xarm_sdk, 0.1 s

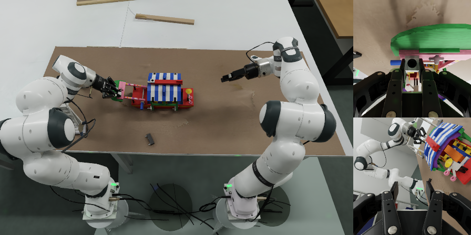R 469 -255 278, -23 96 -18, 43 -7 -90, 52. L 476 305 122, -1 -65 -76, 100 -1 0, 23. Camera -189 -7 1126, 46 -1 -89, 0 -100 2
right.set_servo_cartesian([469.1, -254.6, 277.5, -101.2, -23.0, 17.9])
right.set_gripper_position(505)
left.set_servo_cartesian([475.8, 305.4, 122.2, 179.8, 40.4, 89.2])
left.set_gripper_position(223)

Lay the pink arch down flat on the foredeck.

right.set_servo_cartesian([466.9, -255.0, 277.6, -101.2, -23.1, 17.9])
right.set_gripper_position(503)
left.set_servo_cartesian([475.8, 305.4, 122.2, 179.8, 40.3, 89.0])
left.set_gripper_position(37)
